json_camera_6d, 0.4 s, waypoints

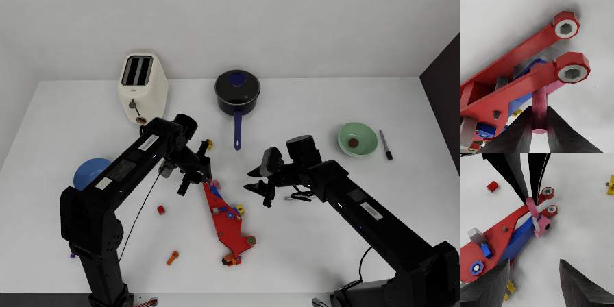R 54 77 734, -80 18 58, 29 -73 62, 42. L -65 80 779, 48 55 68, 37 -83 42, 10. Camera 805, -1 -44 -90
{"right": {"position": [0.054, 0.077, 0.734], "rotation": [-0.531, -0.663, -0.527, 0.292, -0.728, 0.621], "gripper": 0.042}, "left": {"position": [-0.065, 0.080, 0.779], "rotation": [-0.799, -0.051, 0.599, 0.367, -0.830, 0.419], "gripper": 0.010}}

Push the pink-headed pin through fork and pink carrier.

{"right": {"position": [0.055, 0.078, 0.734], "rotation": [-0.532, -0.664, -0.526, 0.292, -0.727, 0.622], "gripper": 0.042}, "left": {"position": [-0.065, 0.083, 0.785], "rotation": [-0.799, -0.049, 0.599, 0.367, -0.830, 0.421], "gripper": 0.000}}
